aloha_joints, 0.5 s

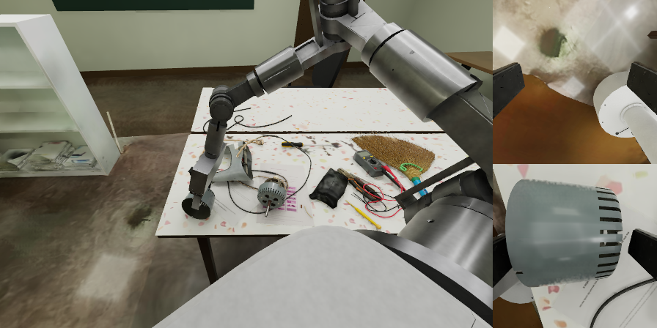R joints 18 78 -38 -82 117 44 16, 502 -191 74, 12 25 -96, 65 -75 -11, 93. L joints -125 -83 106 -110 -24 140 -29, 483 432 50, 1 -1 -100, 0 -100 1, 94. Torso joints 86. Base. Head -36 42. Camera 47 -35 626, 60 -44 -67, -59 -81 1
[-2.189, -1.455, 1.859, -1.924, -0.425, 2.441, -0.511, 1.00, 0.313, 1.367, -0.669, -1.437, 2.051, 0.776, 0.283, 0.99, 0.086, 0.000, 0.000, 0.000, -0.627, 0.733]

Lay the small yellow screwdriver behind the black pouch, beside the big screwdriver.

[-2.189, -1.455, 1.859, -1.924, -0.425, 2.441, -0.511, 1.00, 0.480, 1.269, -0.622, -1.512, 2.147, 0.916, 0.230, 0.57, 0.086, 0.000, 0.000, 0.000, -0.626, 0.732]
